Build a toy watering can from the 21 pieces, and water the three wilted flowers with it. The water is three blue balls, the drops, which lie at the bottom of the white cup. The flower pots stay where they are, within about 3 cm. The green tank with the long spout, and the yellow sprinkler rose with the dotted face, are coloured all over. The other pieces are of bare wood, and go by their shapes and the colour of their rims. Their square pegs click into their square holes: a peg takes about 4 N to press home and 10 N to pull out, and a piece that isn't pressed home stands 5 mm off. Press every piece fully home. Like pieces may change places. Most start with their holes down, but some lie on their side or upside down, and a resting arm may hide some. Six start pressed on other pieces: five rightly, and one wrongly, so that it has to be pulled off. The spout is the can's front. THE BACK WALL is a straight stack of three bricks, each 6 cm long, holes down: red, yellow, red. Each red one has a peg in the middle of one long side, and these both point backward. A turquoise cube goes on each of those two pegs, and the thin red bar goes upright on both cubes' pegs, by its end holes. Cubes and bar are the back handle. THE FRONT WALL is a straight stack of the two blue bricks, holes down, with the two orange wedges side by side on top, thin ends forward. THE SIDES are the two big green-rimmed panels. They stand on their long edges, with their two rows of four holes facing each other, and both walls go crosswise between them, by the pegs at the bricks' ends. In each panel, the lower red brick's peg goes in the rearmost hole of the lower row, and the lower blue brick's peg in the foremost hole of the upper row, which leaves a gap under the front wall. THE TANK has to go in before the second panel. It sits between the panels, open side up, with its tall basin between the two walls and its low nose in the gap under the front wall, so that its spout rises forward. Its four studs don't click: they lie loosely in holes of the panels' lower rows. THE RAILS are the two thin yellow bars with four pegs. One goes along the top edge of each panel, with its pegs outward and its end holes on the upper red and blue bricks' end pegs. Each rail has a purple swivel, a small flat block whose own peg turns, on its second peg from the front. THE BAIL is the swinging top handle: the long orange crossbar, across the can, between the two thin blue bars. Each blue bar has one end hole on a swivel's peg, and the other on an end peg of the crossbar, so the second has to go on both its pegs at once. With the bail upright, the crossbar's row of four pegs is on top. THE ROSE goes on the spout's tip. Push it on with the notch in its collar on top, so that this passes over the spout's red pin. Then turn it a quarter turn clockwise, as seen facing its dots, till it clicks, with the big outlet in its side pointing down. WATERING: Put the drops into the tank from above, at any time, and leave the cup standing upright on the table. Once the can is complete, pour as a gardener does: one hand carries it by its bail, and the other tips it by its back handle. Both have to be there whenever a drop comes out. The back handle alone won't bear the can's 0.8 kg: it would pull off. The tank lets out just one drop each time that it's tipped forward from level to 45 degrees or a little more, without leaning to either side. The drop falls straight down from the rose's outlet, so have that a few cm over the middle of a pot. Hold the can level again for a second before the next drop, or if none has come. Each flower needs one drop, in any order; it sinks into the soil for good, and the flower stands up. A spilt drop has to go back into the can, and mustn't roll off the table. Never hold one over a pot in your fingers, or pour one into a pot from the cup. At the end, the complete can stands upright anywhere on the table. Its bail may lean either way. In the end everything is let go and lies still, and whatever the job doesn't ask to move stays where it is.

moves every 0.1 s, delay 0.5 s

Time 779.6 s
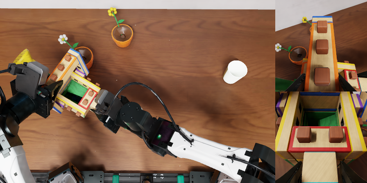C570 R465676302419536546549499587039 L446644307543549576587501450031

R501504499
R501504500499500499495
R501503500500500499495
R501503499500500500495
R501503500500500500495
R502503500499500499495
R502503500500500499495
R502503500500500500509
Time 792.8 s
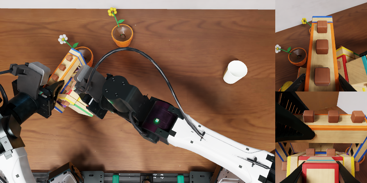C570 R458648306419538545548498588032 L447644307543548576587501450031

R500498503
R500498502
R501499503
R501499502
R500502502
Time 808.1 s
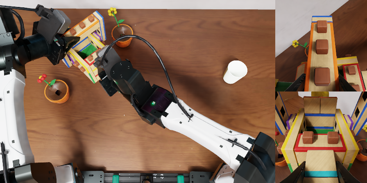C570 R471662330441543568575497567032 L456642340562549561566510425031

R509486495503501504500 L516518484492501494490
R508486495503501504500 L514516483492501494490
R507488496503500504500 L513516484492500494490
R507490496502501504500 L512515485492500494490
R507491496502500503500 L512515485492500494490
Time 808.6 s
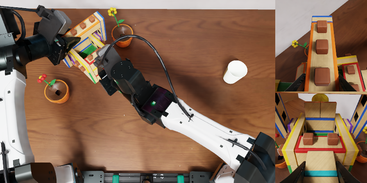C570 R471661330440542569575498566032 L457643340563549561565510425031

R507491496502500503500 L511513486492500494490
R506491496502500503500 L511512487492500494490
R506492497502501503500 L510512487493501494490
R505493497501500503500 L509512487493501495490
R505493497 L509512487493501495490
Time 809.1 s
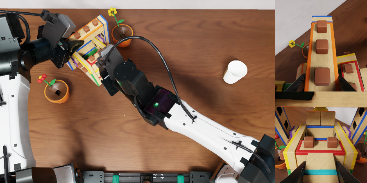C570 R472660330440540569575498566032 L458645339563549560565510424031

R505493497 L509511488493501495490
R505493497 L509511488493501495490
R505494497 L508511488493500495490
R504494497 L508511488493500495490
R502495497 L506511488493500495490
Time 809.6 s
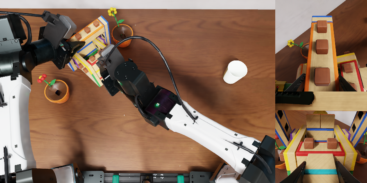C570 R472659330440540569575498566032 L459645339563549560565509424031

R502497497 L505511488494500495490
R501498497 L505512489494500496490
R501498498 L505512489494500496490
R501498498 L505511489494500496490
R502498498 L505511489494500496490
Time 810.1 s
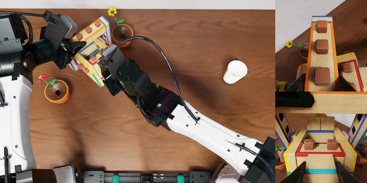C570 R473658330439538570575498566032 L460645338564549559565508424031

R501498498 L505511489494500496490
R501498498 L505511489494500496490
R501498498 L505511489494500496490
R502498498 L505509490495500496490
R502498498 L505508491495501496490
R503499499 L505506493496501496490
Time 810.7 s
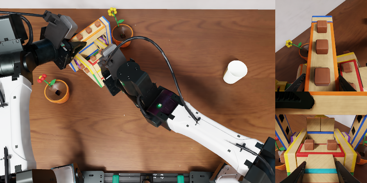C570 R473658330439538570575498566032 L460645338564549559565507424031

R503500500 L504504494497501497490
R503500500 L504504494497501497490
R503500500 L504504494497501497490
R503500500 L504504494497501497490
R503501500 L504504494497501497490
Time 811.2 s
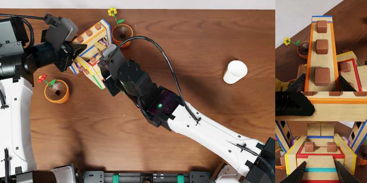C570 R473657329438538569574499567032 L460647337564550559565505425031

R503500500 L504503494497501497490
R503501500 L504503495497501497490
R503501500 L504503495498501498490
R503501500 L504503495498501498490
R503502500 L504503495498501498490
R503502500 L504502496
R503502500 L503502496
R503502501 L503501496
R503502501 L503501496
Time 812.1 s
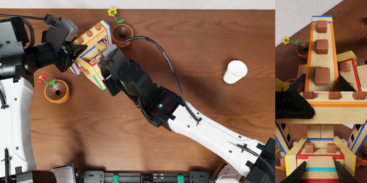C570 R473657329438537569574499567032 L460647337564550558566503425031

R502499501 L503501496
R502497502 L503500496
R501493503 L503499497
R500488504 L503498497
R498483507 L503496498
R497478509 L503495498
R494476511502502501500 L502495499
R493476513503502502500 L501496501
R493479513503502502500 L500497502
R494483512502502501500 L499498503
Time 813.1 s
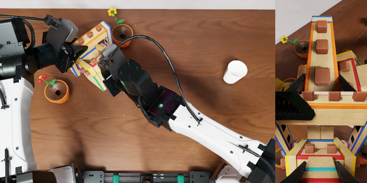C570 R473656328438539568574500568032 L461648336565550557566502425031

R494485511 L497498503
R494484511 L496498504
R495486510 L496498504
R495487510502501501500 L496498505502499503490
R496488510 L495498505502499503490
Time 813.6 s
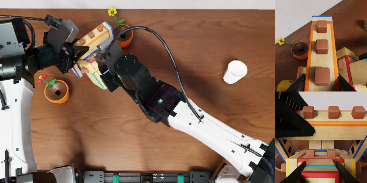C570 R472651330438539568574500567032 L462647335567549556565499424031

R496489509 L495499505502499503490
R497490508 L495499505502499503490
R497491507 L494499505502499503490
R497491507 L494499506502499503490
R497492507 L494499506502498504490
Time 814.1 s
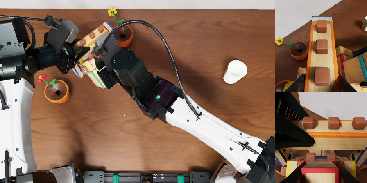C570 R471649332439540568574499567032 L462647334568548555564498423031

R497492507 L494499506502498504490
R498493507 L494500506502498504490
R498492507 L494499506502498504490
R498492507 L494500506502498504490
R498492507 L494500506502498504490
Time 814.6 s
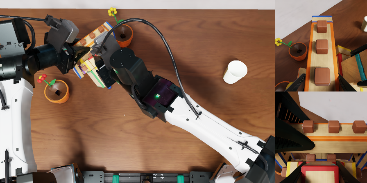C570 R470648332439539569574499567032 L463646334568548555564498423031

R498493506 L494500506502498504490
R498493507 L494500506502498504490
R498493506 L493500506501498504490
R499494505 L493500506501498504490
R499494505 L494499506502498504490
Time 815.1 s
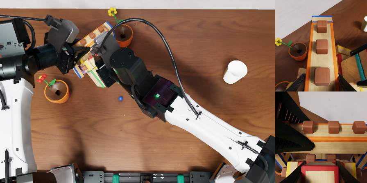C570 R470648332439539569574499567032 L463646334568548555564498423031

R499495504 L494500506501498504490
R499495504 L494501505501498503490
R499495504 L494500506501498504490
R499495504 L494500505501498504490
R499495504 L494500506501498504490
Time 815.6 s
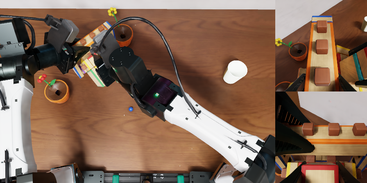C570 R470648332439539569574499567032 L463646334568548555564498423031

R500496504 L494501505501498503490
R500497503 L494501505501499503490
R500497502 L494502505501499503490
R501497502 L494502505501499503490
R501498502 L494502505501499503490
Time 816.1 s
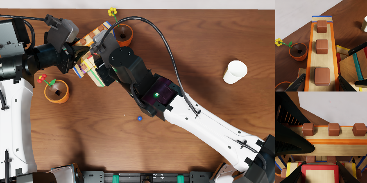C570 R470647333439539569574499567032 L463646334568548555564498423031

R501498502 L494502505501498503490
R501498502 L494502505501498503490
R501498502 L494502505501499503490
R501498502 L494502505501499503490
R501498502 L494502505501499503490
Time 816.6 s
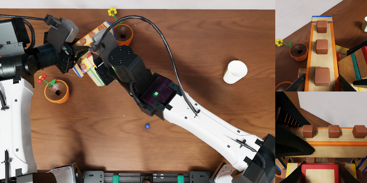C570 R469647333439538569574499567032 L463646335568548556564499423031

R501498502 L494502505501498503490
R501498501 L494502505501498503490
R501498501 L495502505501499503490
R501498501 L495502505501499503490
R501498501 L494502505501499503490
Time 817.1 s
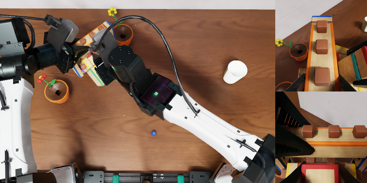C570 R469647333439538569574499567032 L463646335568548556564499423031

R501498501 L494502505501499503490
R501499501 L494502505501499503490
L495503505500499503490
L495503505500499503490
L495503505500498503490
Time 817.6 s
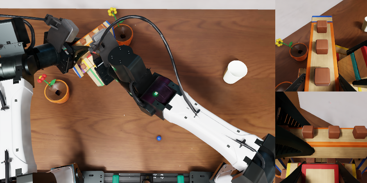C570 R469647333439538569574499567032 L463646335568548556564499423031

R502501501 L495504505500498503490
R502501501 L495505505
R502501501 L495505505
R502501501 L495505504
R502501501 L495505504
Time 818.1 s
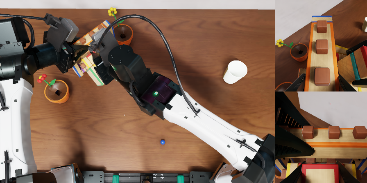C570 R469646333438538569574499567032 L462645335568548556564499423031

R501501500 L495505505
R501502500 L495505504
R501501501 L495505504
R501501500 L495505505
R501501500 L495505505
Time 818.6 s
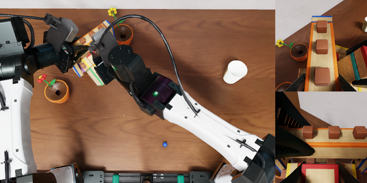C570 R469646333438538569574499567032 L462645335568548556564499423031

R501501501 L495505505
R502501501 L495505504
R501504501 L495505504
R501507501 L496505504
R501511500 L496505503
R502515499 L496505503
R504520496 L497505502
R506524494 L498504501
R508528491498501498500 L499503500
R511531489497501497500 L501502499
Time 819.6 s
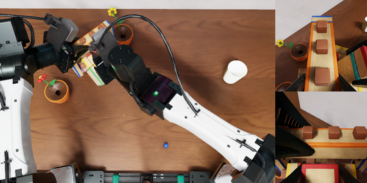C570 R469646333438537569574499567032 L462645335568548556564500423031

R511536488497501496500 L501501499
R510541488496501494500 L500501499
R510544488495501493500
R510547487494501492500
R510548486494501492500
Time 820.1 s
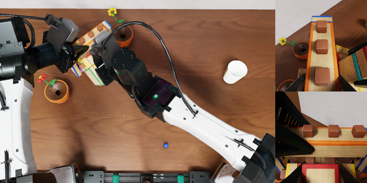C570 R469648333436532570574500567032 L462646335566550557565501424031

R510549486493502492500
R510550487493502492500
R509552488493501491500 L502499498
R509553488493501491500 L502498498
R509554488493501491500 L502497498
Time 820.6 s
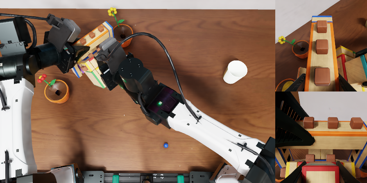C570 R471650331435528571574501567032 L462647335565551557565501424031

R508555489493501491500 L503496498
R508555489493501491500 L503496497501502498490
R507557490493501490500 L504496496500502497490
R507557490493502490500 L504496496500502497490
R507554491493502490500 L505496496500503496490
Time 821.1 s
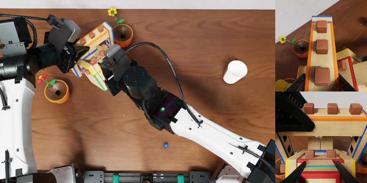C570 R473655329435528571574501567032 L462647335564551557566502425031

R507553492493502490500 L505495496500503496490
R507553493493502490500 L506495496500503496490
R506552494493502490500 L506495496500503496490
R506551495493502490500 L506495496500503496490
R505551495493502490500 L506496495500503496490
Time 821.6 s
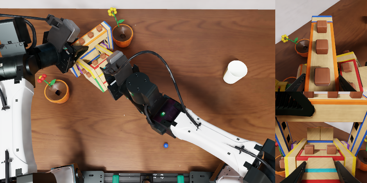C570 R474659327435527571574501568032 L461648336563552558566503425031

R505550495493502490500 L506496495499503496490
R506549495493502491500 L507496495499503496490
R506546495494502491500 L507496495499503496490
R506543496494502491500 L507496495499503495490
R506539496494502492500 L507496495499503495490
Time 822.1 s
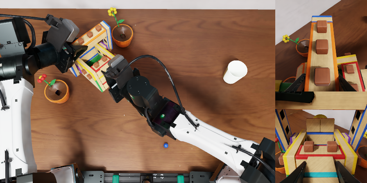C570 R474663327435528571574501568032 L460647336563552559566504425031

R505536496495502492500 L508497494498503495490
R505535496495502492500 L508497494498503495490
R506535496495502492500 L508497494498503496490
R506534496495502492500 L508497494498503496490
R506534496495502492500 L508497494498503495490
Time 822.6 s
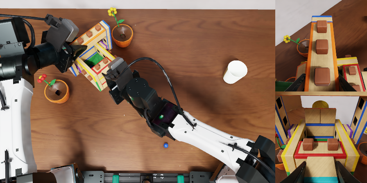C570 R474667327435530570574501568032 L460647336562551559566505425031

R505534496495502493500 L508497494498503496490
R505534496495502493500 L508497494498503496490
R506534496495502492500 L508497494498503496490
R506534496495502492500 L508497494498503496490
R506534496495502493500 L508497494498503495490
R506534496495502493500 L508497494498503495490
R506534496495502492500 L508497494498503496490
R506534496495502492500 L508497494498503496490
R505534496495502493500 L508497494498503496490
R505534496495502493500 L508497494498503495490
R506534496495502492500 L508497494498503495490
R506534496495502492500 L508497494498503496490
R505534496495502493500 L508497494498503496490
R505535496495502493500 L508497494498503496490
R505537496495502493500 L508497494498503496490
R505539496495502492500 L508497494498503495490
R505541496495502492500 L508497494498503495490
R505542496495502492500 L508497494498503495490
R506542496494502492500 L508497494498503495490
R506542496494502492500 L509497494498503495490
R506541496494502492500 L509497494498503495490
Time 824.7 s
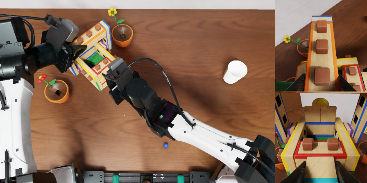C570 R474667327435529570574501568032 L460647336562551559566505425031

R506540496494502492500 L509497494498503495490
R506539496494502492500 L509497493498503495490
R506538496494502492500 L509497493498503495490
R506537496495502492500 L509497493498503495490
R506536495495502492500 L509497493498503495490
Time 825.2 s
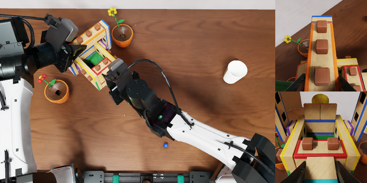C570 R474669327435529570574501568032 L460647337562551559567506426031

R506536495495502492500 L509497493497503495490
R506535496495502492500 L509497493497503495490
R506535495495502492500 L509497493498503495490
R506534495495502492500 L509497493498503495490
R506534495495502493500 L509497493497503495490
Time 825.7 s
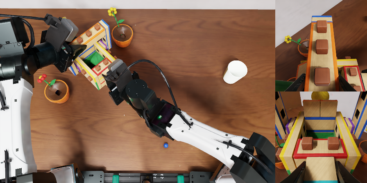C570 R474670327435530570574501568032 L460647337562551559567506426031

R506534495495502493500 L509497493497503495490
R506534495495502493500 L509497493498503495490
R506533495495502493500 L509497493498503495490
R506533496495502493500 L509497493497503495490
R506533496495502493500 L509498493497503495490
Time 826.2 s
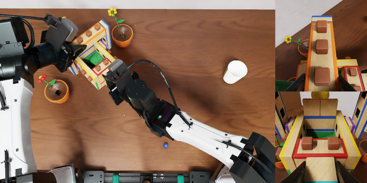C570 R474670327435530570574501568032 L460647337562551559566506426031

R506533495495502493500 L509497493498503495490
R506532496495502493500 L509497493498503495490
R506532496495502493500 L509498493497503495490
R506529495495502493500 L509497493497503495490
R506526495495502493500 L509497493498503495490
R506521495495502493500 L509497494498503495490
R506516495496502493500 L508498494497503495490
R506507496496502495500 L508498494497502496490
R504495496498502497500 L506499495498501497490
R503486496 L505499496497501498490
R503479497 L505499496497501498490
R502473497 L504499497
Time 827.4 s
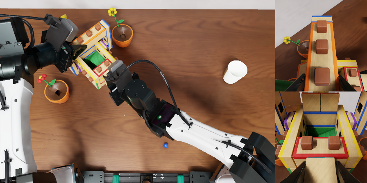C570 R475672327436533570574500567032 L460647336564550559566505425031

R501468498502501502500 L504499497
R500465499503501503500 L504499497
R499463500504501504500 L503499497
R498462501504501505500 L503499497
R498461502505501505500 L503499498
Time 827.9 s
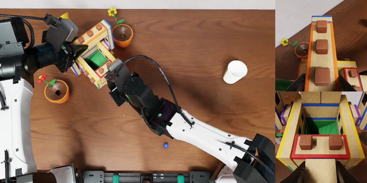C570 R476673326439541568574498567032 L461646336565549558565503424031

R499464501505501506500 L504499497
R499467502504501505500 L505498497497501498490
R500474501503501503500 L505498497497501498490
R501480501502501502500 L505498497497501498490
R501486500 L505497497498501498490
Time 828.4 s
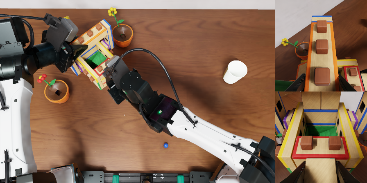C570 R476669326440543567574498567032 L461646336565549558565504424031

R502489501 L505497498
R502492500 L505497498
R502493500 L504497499
R502495500 L504497499
R502495500 L504497499
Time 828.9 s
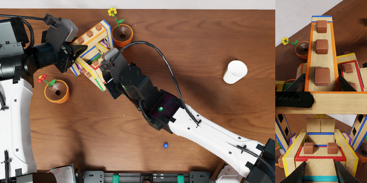C570 R474659328438538569574499567032 L461646336565550558565503424031

R501496500 L503498499
R501497500 L503498499
R501498499 L502498499
R502499499 L502498499
R502500499 L502498499
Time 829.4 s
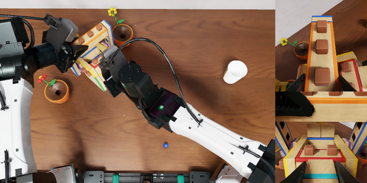C570 R474657328438538569574499567032 L461646336565549557565502424031

L502498499
L502498499
L502498499
L502498500
L502497500
L502497500
L502497500
L502497500
L501497500
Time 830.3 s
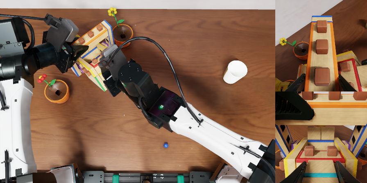C570 R473656328438537569574499567032 L461646335566549557565502424031

L501497500
L501497500
R500499501 L500497501
R499499501 L500497501
R498497503 L499497502
R496496504 L498497503
R494495506 L496497504
R492495508 L495499505
R491498508 L495501505
R490500508 L495504505
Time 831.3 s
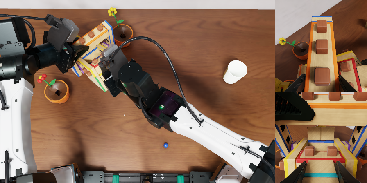C570 R474656328438538569574499567032 L462646335566550557565502424031

R489502508 L494506506
R490503508 L494506506
R491504507 L495506506
R492504506 L495505506
R492504506 L495504505
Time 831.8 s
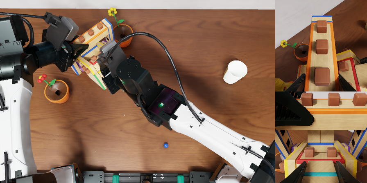C570 R473652329439537570575499566032 L462644335566549558564503424031

R493505505 L495504505
R493506504 L495504505
R494507504 L495504505
R494508504 L495504505
R494508504 L495504505
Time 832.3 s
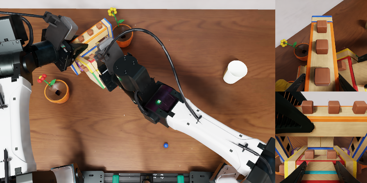C570 R471651331439537570575499566032 L461645336566549557564502423031

R494508504 L495504506
R494508504 L495504506
R494508504 L495504505
R494508503 L495504504
R495508502 L495503504
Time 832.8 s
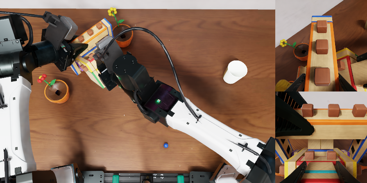C570 R471650331439536570575499566032 L461644336566549557564502423031

R496508501 L496503503
R496508501 L496503503
R497508501 L497503503
R497508501 L497502503
R498507500 L498502503
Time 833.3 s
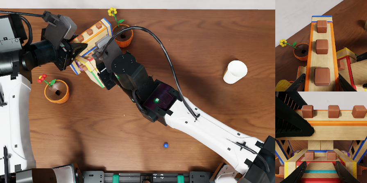C570 R471650332439536571575498566032 L461645336567549556564501423031

R498507500 L498502502
R499506500 L498502502
R499506500 L498502502
R499506500 L498501502
R499506500 L498502502
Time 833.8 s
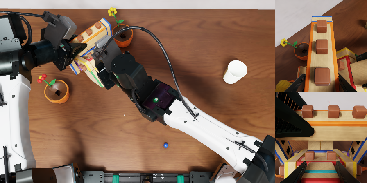C570 R470651332439536571575499566032 L460645337566549556564502423031

R499506500 L498501502
R499506500 L498501502
R499505499 L498501502
R499505499 L498500502
R499504499 L499500502
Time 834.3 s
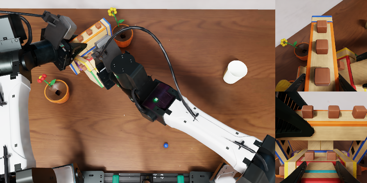C570 R470651332439536571575499566032 L460645337566549556564502423031

R499504499 L499500502
R499504499
R499504499 L499499501
R500507498 L499499501
R501511497 L499498501
R503516495 L500498500
R505521493 L501497500
R508526490 L502496499
R511530487497500497500 L504493497
R512533485497500496500 L505490496
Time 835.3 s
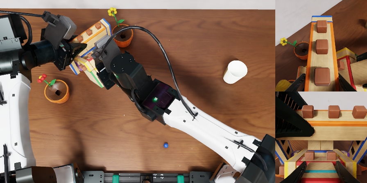C570 R470651332439536570575499566032 L460646337566550556564501423031

R514537485497501495500 L505487496
R514540485496501494500 L505485496
R514544485496501493500 L505483496503501499490
R513540487496501494500 L506481495504501499490
R513536488497501494500 L508480494504501498490
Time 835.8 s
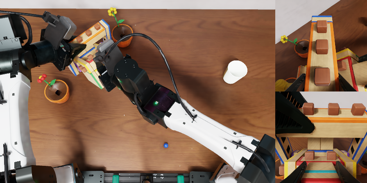C570 R470653331437532571575500567032 L459647337565551556565500424031

R513533489497501494500 L509480493503502498490
R512529489498502494500 L510479491503502498490
R512525490498502495500 L511478491503502498490
R511522490499502496500 L511481490503502498490
R510520490499502496500 L511482490503502498490
